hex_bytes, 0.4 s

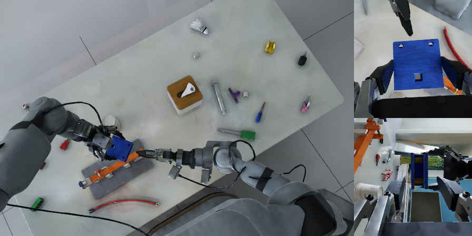R -125 1136 162, -99 3 11, -3 -100 -1, 51. L -196 1130 177, 50 85 -16, -36 3 -93, 70. Camera 1365, 0 97 24, 100 0 0

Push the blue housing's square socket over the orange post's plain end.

80880281D7FA7FA7FE7FA800800800800800800B77
